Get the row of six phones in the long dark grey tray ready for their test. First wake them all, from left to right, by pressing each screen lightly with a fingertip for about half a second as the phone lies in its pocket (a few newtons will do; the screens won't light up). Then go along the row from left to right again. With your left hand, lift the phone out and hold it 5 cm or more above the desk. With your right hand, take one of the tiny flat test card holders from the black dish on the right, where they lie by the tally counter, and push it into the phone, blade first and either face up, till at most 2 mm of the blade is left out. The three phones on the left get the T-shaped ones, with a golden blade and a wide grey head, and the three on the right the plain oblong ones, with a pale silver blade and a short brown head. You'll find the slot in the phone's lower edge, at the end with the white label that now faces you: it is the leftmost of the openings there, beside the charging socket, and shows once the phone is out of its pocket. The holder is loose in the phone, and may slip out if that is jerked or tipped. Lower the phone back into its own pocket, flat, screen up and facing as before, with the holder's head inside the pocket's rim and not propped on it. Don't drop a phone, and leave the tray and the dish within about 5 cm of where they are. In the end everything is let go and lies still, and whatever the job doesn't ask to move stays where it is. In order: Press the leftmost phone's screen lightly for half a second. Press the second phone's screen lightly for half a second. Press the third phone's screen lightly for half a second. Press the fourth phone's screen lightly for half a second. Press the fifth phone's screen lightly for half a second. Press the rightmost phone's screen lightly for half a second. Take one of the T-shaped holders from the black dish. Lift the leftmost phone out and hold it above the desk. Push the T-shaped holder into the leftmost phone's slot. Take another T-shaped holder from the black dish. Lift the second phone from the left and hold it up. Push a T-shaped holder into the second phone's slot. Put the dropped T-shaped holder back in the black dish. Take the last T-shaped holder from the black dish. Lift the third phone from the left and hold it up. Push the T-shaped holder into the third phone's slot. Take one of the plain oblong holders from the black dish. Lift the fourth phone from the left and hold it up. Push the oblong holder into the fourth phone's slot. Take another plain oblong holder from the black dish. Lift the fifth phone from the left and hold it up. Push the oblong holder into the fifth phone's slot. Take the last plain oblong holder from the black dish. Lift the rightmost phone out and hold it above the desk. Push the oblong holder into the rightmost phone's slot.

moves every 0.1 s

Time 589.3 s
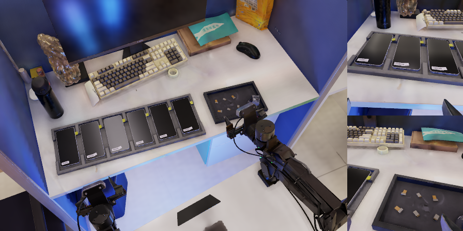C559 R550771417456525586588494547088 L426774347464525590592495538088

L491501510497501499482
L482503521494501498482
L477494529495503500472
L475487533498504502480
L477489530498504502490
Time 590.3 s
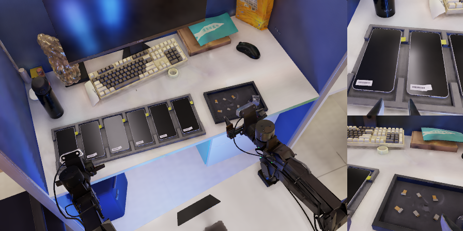C559 R550771417456525586588494547088 L406778370470550581593497536021

L478502525492503498490
L479503525492504498484
L479504526491504498485
L480504525492503498500
L480506524492503498500
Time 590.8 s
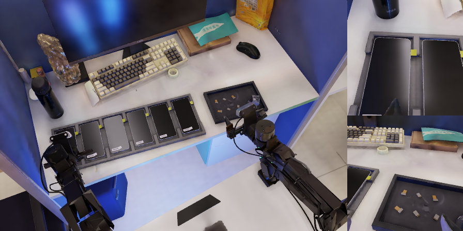C559 R550771417456525586588494547088 L394780383475562575594498533000

L480509523491503498500
L482509521492503498500
L488513514494502498500
L492515509496501499500
L494514506
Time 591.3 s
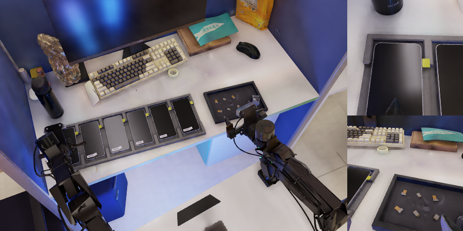C559 R550771417456525586588494547088 L388787391479570568595498530000

L494509506499501500500
L495503505
L497502503
L499503503
L499505502
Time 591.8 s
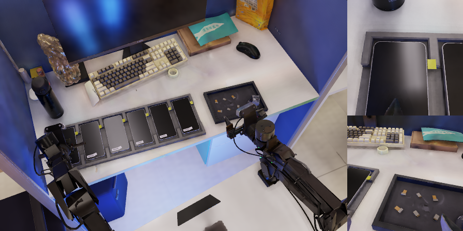C559 R550771417456525586588494547088 L387790392479570568595499530000

L500507501
L500507501
L500504501
hold
hold
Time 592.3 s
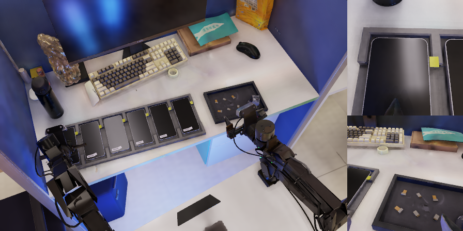C559 R550771417456525586588494547088 L387793392479570568595499530000

hold
hold
L500504501
L500507501500501501500
L500509501
L499507501
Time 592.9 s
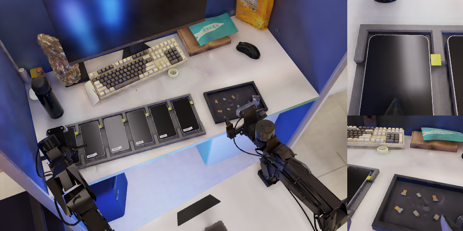C559 R550771417456525586588494547088 L386795393480570568596499529000

L499506502501501501500
L499506502
L500506501
L500503501
L501503500
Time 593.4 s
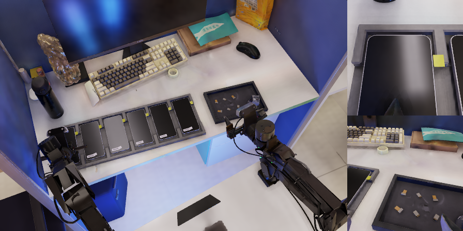C559 R550771417456525586588494547088 L386797393479569570596500529000

L501503499
L501503499
L501503499
L501503499
L501503499
L501503499
L504493500
L508483501
L521484504
L529485511
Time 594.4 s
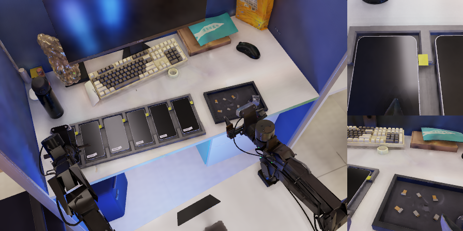C559 R550771417456525586588494547088 L392794394481570568596500527000

L527490510
L524493509
L522493509502497502500
L522493510503498502500
L511492507503498501500
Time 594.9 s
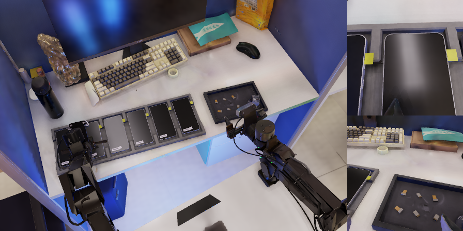C559 R550772417456525586588494547088 L406795398481571568597501526000

L506494505503498501500
L506497505502498501500
L508498506
L507499505
L504500503
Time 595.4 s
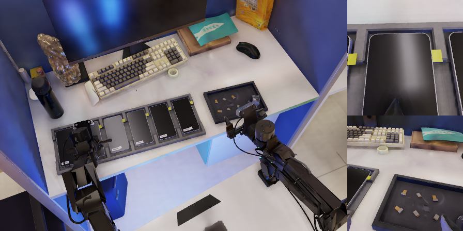C559 R550772417456525586588494547088 L410796399481570568596501526000

L501501502
L498501502
L498503502
L498504502
L498503501
